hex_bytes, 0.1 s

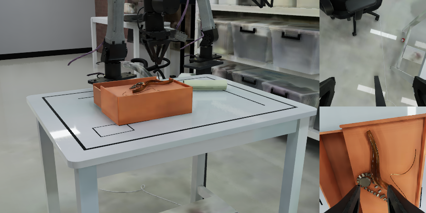R -10 196 1118, 6 100 3, 35 1 -94, 31. L 473 51 1682, 34 89 -31, -67 -1 -74, 90. Camera 357, 0 30 95, 100 0 0

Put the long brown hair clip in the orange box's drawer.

7EF80C8617F98027D1A4E800800800800800800000
